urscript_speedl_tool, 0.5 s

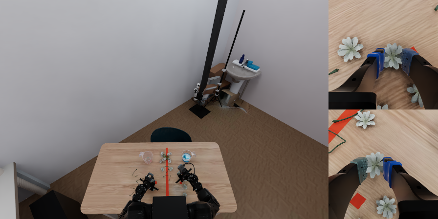R 108 1208 425, -41 77 49, 77 1 63, 22. L -116 1237 378, 30 76 57, 89 0 -47, 24. Camera 1249, -1 72 69, 100 2 0

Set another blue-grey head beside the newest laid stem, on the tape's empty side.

speedl(in_tool([0.006, -0.058, 0.033, 0.17, -0.03, -0.21]), a=5) # right
rq_move(226) # right
speedl(in_tool([-0.001, 0.001, 0.000, 0.01, 0.00, 0.00]), a=5) # left
rq_move(220) # left
